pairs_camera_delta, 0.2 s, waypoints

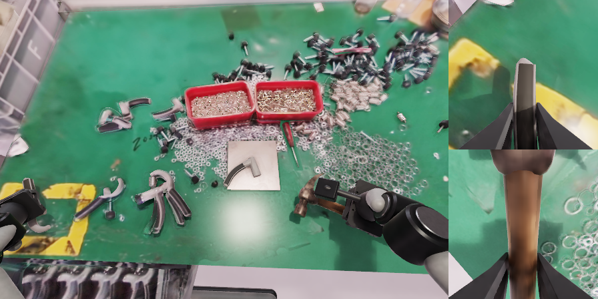R 300 153 554, 3 40 92, 42 -84 35, 26. L -498 120 590, -33 -26 91, 86 -48 17, 22. Camera 654, -3 -39 -92

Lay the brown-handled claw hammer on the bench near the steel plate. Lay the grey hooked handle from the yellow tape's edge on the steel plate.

R: position x=-1 y=+0 z=-1 rotation rx=+0.4 ry=+0.4 rz=-0.3 grip=-26 | L: position x=+1 y=-1 z=+0 rotation rx=-0.4 ry=+0.2 rz=+0.0 grip=-22
